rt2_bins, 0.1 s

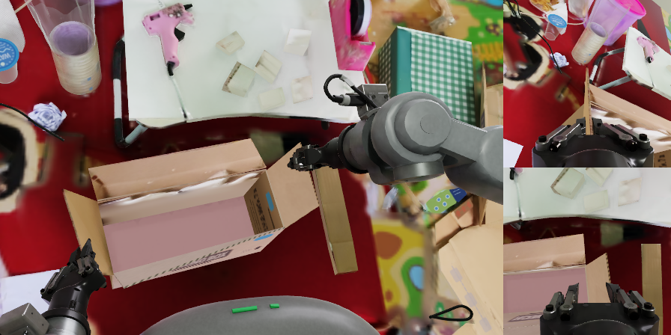R 427 -84 306, 22 14 -96, 12 -99 -12, 41. L 310 278 250, 75 -9 -66, 31 -83 47, 8. Camera 140 201 1079, 33 -23 -91, -8 -97 22

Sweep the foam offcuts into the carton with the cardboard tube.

0 122 120 128 124 132 126 130 128 128 128 128 128 128 255
